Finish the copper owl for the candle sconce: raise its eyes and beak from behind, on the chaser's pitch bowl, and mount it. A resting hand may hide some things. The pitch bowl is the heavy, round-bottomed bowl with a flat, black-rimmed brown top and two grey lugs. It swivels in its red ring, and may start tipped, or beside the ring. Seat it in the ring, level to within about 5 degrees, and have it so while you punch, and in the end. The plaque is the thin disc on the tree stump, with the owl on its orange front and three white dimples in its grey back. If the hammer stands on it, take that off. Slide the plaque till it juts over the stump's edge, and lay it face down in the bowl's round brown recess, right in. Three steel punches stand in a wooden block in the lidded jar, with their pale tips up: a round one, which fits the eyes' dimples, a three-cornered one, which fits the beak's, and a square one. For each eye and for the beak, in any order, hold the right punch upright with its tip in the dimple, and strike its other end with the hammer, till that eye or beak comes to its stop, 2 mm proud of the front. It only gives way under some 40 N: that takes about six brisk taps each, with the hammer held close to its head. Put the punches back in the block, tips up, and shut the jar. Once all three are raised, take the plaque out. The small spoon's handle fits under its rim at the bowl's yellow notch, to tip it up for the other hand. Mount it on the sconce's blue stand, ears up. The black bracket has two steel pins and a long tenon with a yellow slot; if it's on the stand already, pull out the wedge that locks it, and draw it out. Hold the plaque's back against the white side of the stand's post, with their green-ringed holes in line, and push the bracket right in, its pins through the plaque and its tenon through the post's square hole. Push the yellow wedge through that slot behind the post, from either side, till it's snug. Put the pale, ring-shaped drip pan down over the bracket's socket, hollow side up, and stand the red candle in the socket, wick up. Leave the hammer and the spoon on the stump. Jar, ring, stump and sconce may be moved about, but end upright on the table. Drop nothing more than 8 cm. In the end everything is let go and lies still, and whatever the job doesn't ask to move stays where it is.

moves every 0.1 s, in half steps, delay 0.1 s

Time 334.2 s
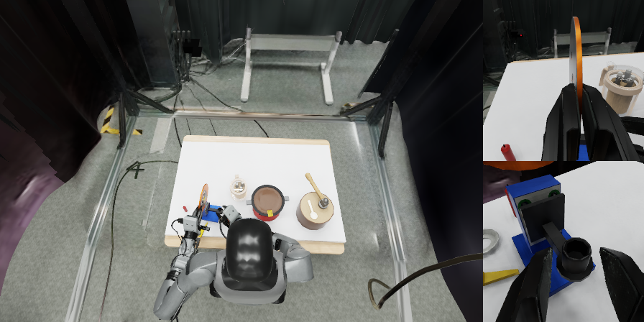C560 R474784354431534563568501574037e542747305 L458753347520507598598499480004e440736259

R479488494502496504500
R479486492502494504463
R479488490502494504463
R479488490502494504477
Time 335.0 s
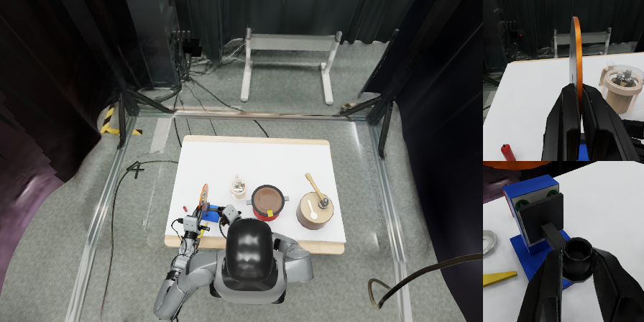C560 R474784354430534563567501574021e541747305 L458753347520507598598499480004e440736259

R481488490502496504490
R481488490502496504490
R479488490500494504490
R479488488500494504490
R479488488500494504490
R479488490500494504490
R479488490500494504490
R479488490502494504490
R481488490502496504490
R481488490502496504490
R479488490500494504490
R479488488500494504490
R479488488500494504490
R479488490500494504490
R479488490500494504490
R479488490500494504490
R481488490502496504490
R481488490502496504490
R479488490500494504490
R479488488500494504490
R479488490500494504490
R479488490500494504490
R479488490500494504490
R481488490502496504490
R481488490502496504490
R479488490500494504490
R479488488500494504490
R479488490500494504490
R483486487500494504490
R485486487500494504490
R489486485500494504490
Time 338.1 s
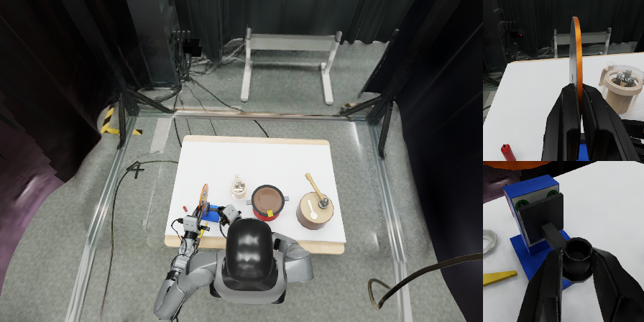C560 R474784354430534563567500574021e541747305 L458753347520507598598499480004e440736259

R493486485500494506490
R495486482500494506490
R493484483502494506490
R487486483502494506490
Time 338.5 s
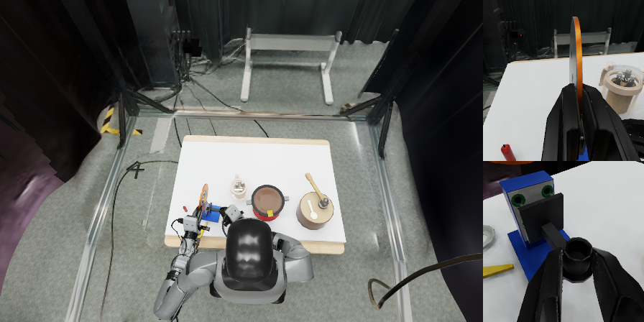C560 R477784354430534563567500574021e544747304 L458753347520507598598499480004e440736259

R489486485500494506490
R491486485500494506490
R487484483500494506490
R483486485500494506490
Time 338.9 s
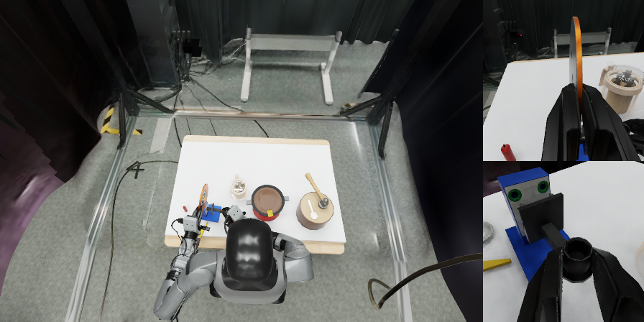C560 R479784354430534563567500574021e546747304 L458753347520507598598499480004e440736259

R477486486500494506490
R477486488500494506490
R477486488500494506490
R477486488500494506490
R477486488500494506490
R477486488500494506490
R477486488500494506490
R479486488500494506490
R479486488500494506490
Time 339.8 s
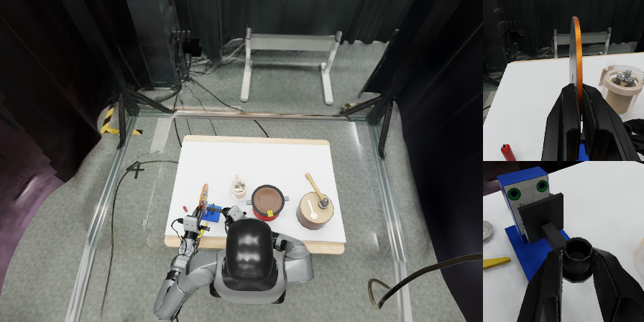C560 R479784353431534563567499574021e547747304 L458753347520507598598499480004e440736259

R479486490502496506490
R481486490502496506490
R481486492500496506490
R483486491500496506490
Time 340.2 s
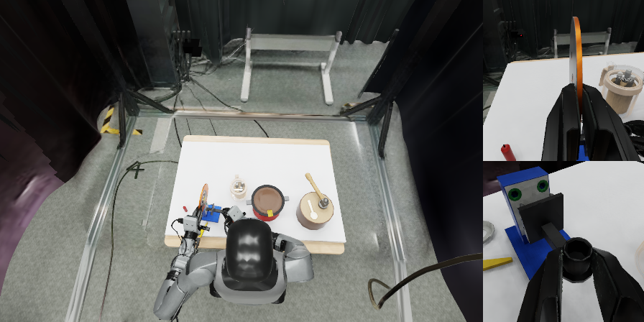C560 R479784353431534563567499574021e546748304 L458753347520507598598499480004e440736259

R483486491500496506490
R483486491502496506490
R483486493502496506490
R483488493500496506490
R483488493500496506490
R483486491500496506490
R483486493502496506490
R483486493502496506490
R483486493500496506490
R483488493500496506490
R483486493500496506490
R491486491502496506490
R501486490502496506490
